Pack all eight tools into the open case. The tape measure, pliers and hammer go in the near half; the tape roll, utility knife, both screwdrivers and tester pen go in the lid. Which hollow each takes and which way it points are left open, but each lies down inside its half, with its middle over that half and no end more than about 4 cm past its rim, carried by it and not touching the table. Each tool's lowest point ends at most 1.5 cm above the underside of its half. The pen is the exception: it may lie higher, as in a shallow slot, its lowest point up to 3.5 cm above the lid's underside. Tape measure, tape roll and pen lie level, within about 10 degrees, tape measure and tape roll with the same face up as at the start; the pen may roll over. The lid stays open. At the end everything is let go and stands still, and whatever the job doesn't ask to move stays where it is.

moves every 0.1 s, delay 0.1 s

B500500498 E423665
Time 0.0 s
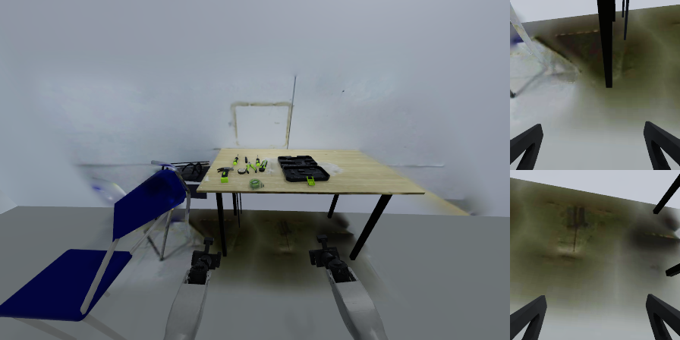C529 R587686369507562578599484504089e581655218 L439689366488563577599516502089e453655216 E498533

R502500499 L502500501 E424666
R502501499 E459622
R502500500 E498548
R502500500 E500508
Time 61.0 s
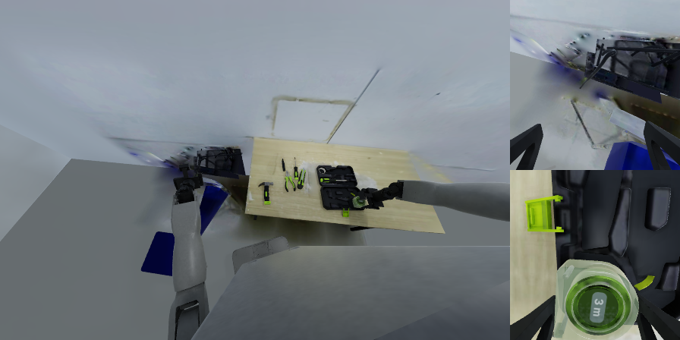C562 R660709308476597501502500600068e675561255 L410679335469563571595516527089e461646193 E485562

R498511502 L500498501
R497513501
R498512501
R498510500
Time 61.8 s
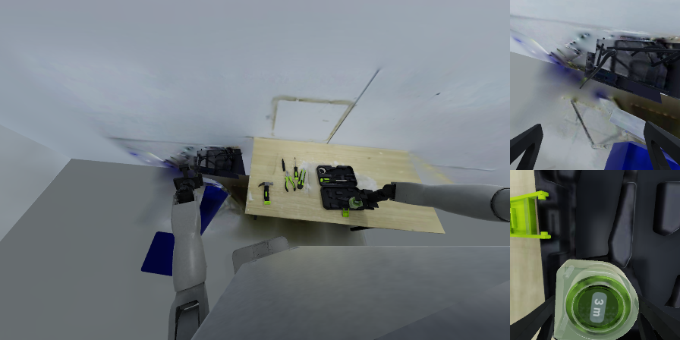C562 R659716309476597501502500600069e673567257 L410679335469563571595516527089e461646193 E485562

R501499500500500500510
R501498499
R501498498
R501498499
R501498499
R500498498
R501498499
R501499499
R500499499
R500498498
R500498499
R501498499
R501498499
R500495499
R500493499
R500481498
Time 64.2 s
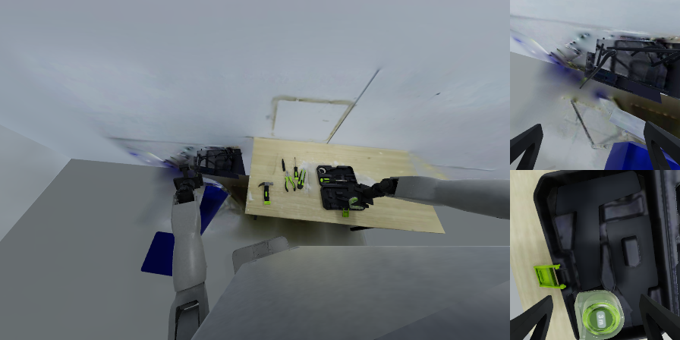C562 R636700312478597508532500595078e675557255 L410679335469563571595516527089e461646193 E485562

R417497514500522502500
R418498514500521502495
R417498513500521502500
R417498512500521502500
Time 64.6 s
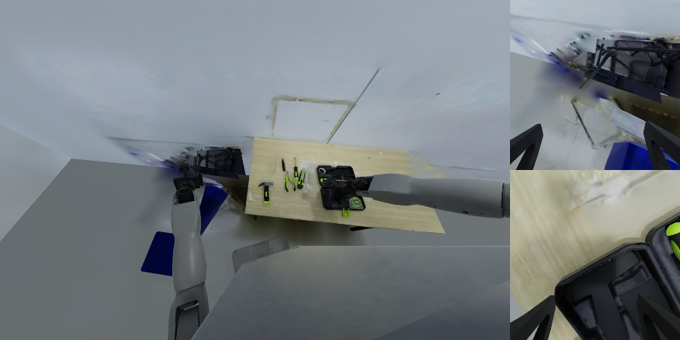C562 R610700317481597515558499581073e672566259 L410679335469563571595516527089e461646193 E485562

R415498510500521503500
R416498510500520503500
R416499510500521502500
R415499509499521502495
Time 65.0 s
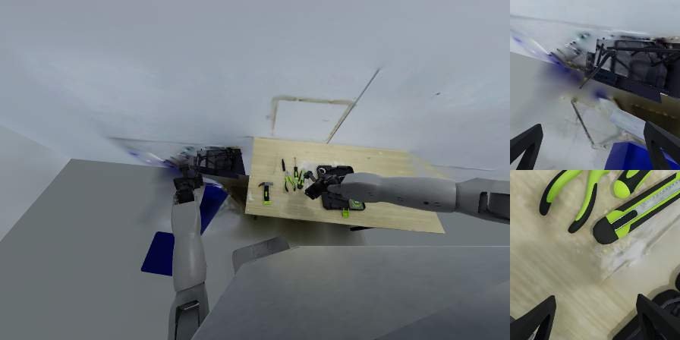C562 R581699324486596523581498559072e663582266 L410679335469563571595516527089e461646193 E485562

R412500507499523502495e451561514
R407499509499525503500e442565514
R402499511500527502500e430567516
R398501511499529502500e422533558
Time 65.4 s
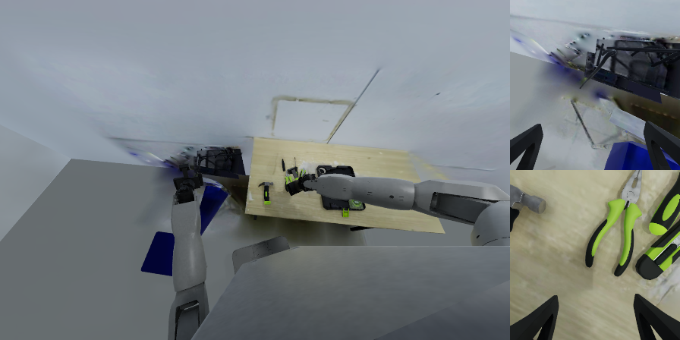C562 R557699328491596526593498538067e649599272 L410679335469563571595516527089e461646193 E485562

R392501511499531502500e406492602
R401501515500528501500e407479606
R411499525502528499500e405474604
R425502527502525497500e414480588
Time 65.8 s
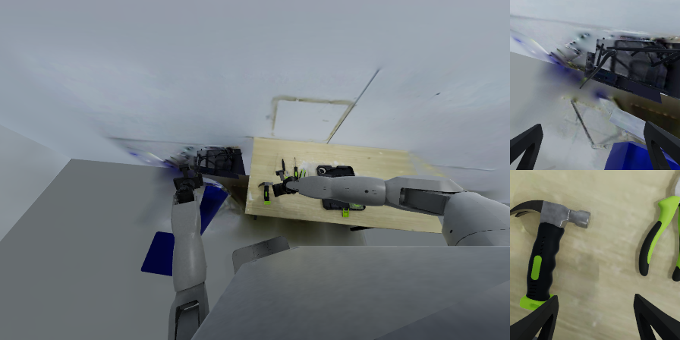C562 R538703325492597524597503523067e636606281 L410679335469563571595516527089e461646193 E485562

R437507523502521497500e424487570
R450509519502517496500e436493552
R464508517502512496500e450498535
R475503516503507498500e468500519
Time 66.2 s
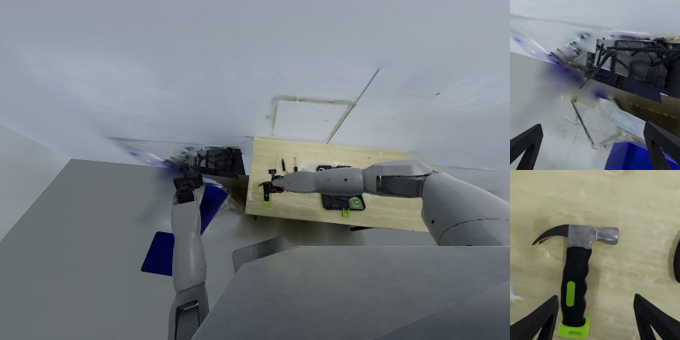C562 R526707328498597525600501507067e623605293 L410679335469563571595516527089e461646193 E485562

R486497511
R498496503
R505502498
R505501498
